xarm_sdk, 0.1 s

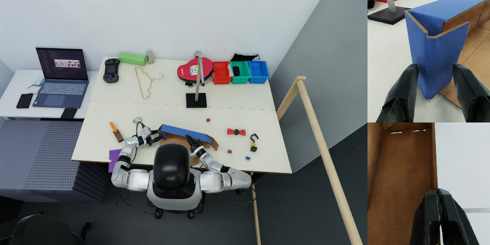R 278 -47 102, 78 62 -3, 5 -1 100, 3. L 313 106 55, 48 -84 -25, -87 -50 1, 35. Camera -186 -34 1072, 49 1 -87, 3 -100 1
right.set_servo_cartesian([278.1, -47.2, 102.5, 91.7, -2.4, 128.4])
right.set_gripper_position(26)
left.set_servo_cartesian([313.0, 105.8, 55.4, 177.5, -75.4, -57.9])
left.set_gripper_position(369)

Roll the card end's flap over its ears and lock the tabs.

right.set_servo_cartesian([278.0, -47.9, 100.8, 91.9, -2.4, 128.1])
right.set_gripper_position(0)
left.set_servo_cartesian([315.8, 98.0, 54.7, 177.8, -74.8, -56.7])
left.set_gripper_position(374)
